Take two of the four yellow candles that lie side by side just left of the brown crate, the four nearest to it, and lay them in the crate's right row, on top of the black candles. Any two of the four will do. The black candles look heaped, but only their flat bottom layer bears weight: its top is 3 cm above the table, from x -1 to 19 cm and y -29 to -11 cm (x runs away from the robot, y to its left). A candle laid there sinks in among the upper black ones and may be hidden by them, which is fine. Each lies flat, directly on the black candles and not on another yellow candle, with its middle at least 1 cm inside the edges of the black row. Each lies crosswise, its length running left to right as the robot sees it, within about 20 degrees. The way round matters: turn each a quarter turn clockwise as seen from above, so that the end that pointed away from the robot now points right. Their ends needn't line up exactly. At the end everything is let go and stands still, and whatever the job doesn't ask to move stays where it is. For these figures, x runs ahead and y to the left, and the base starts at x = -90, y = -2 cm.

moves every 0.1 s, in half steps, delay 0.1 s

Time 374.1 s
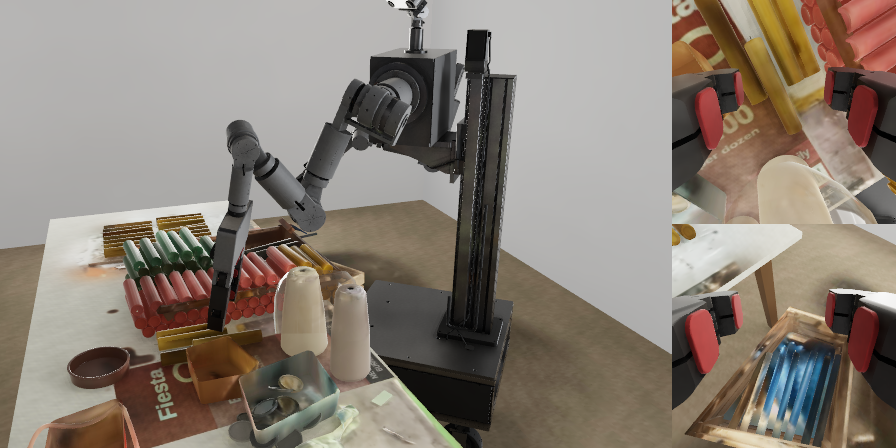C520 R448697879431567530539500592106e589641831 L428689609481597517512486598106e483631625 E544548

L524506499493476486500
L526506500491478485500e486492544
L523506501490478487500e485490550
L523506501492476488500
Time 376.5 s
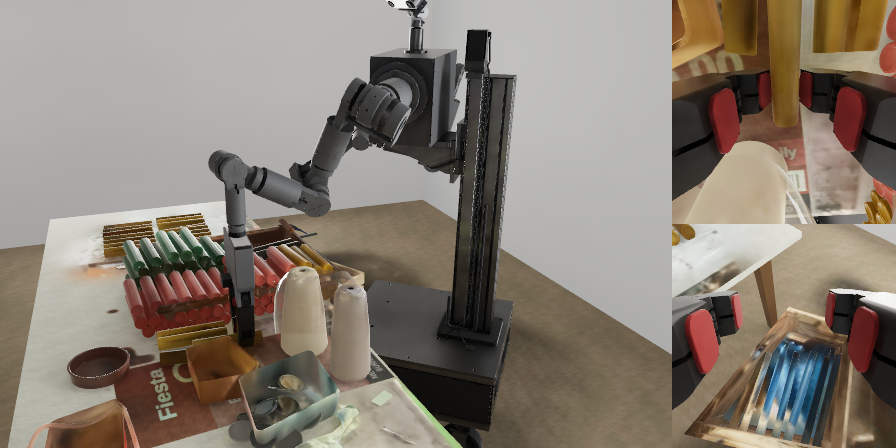C520 R448697880431567530539500592106e589641831 L439711609500600499473500596038e486630650 E544548

L500502500500500500464
L500500500500500500485
hold
hold
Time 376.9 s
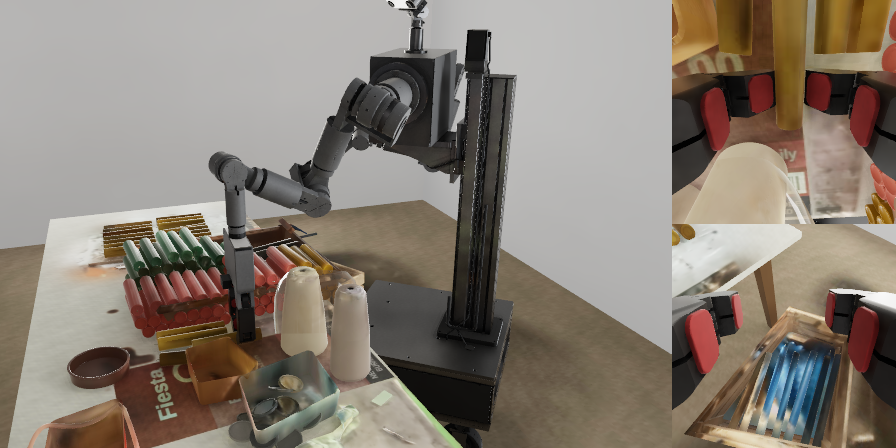C520 R448697880431567530539500592106e589641831 L439711609500600499473501596006e487630650 E544548

hold
hold
L500488500
L500476500
L500472500
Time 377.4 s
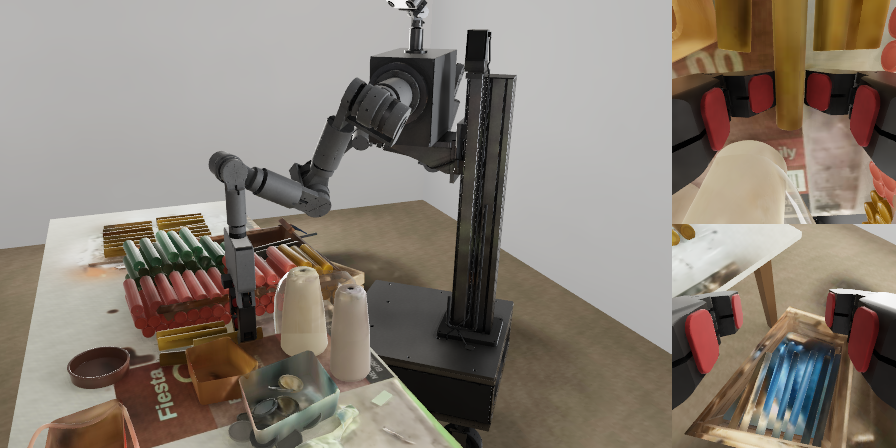C520 R448697880431567530539500592106e589641831 L440711610500600500473500596006e486630650 E544548

L498472499
L500476500
L498476499
L498472499
